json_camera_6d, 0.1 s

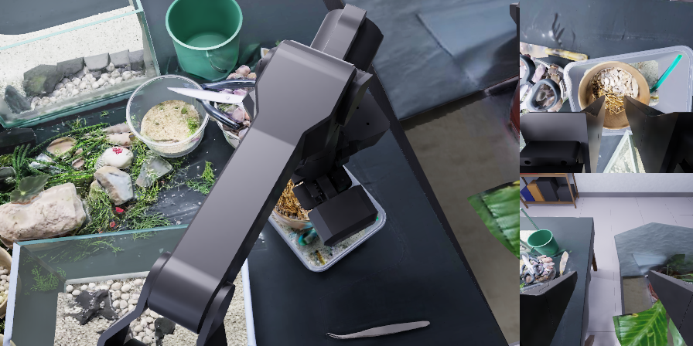R 286 -165 561, -26 -39 88, 94 -31 15, 86. L 54 5 687, 7 29 95, 47 83 -29, 22. Camera 718, 0 -43 -91
{"right": {"position": [0.286, -0.165, 0.561], "rotation": [-0.215, -0.870, -0.444, 0.940, -0.307, 0.147], "gripper": 0.086}, "left": {"position": [0.054, 0.005, 0.687], "rotation": [0.878, -0.472, 0.079, 0.473, 0.832, -0.291], "gripper": 0.022}}

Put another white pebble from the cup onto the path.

{"right": {"position": [0.286, -0.165, 0.561], "rotation": [-0.213, -0.870, -0.445, 0.941, -0.306, 0.147], "gripper": 0.086}, "left": {"position": [0.054, 0.010, 0.699], "rotation": [0.876, -0.473, 0.099, 0.479, 0.823, -0.305], "gripper": 0.022}}
